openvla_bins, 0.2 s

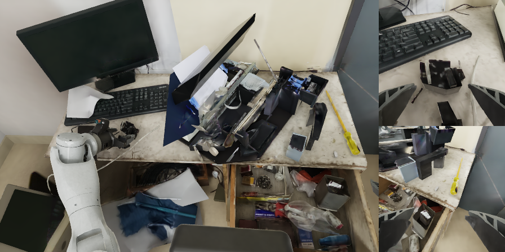R 528 141 733, -14 -27 95, 94 -34 4, 79. L -250 28 1047, 41 -19 89, 89 27 -36, 78. Camera 863, -14 -58 -80

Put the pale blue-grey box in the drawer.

128 128 128 128 128 128 255 117 130 100 128 128 128 255
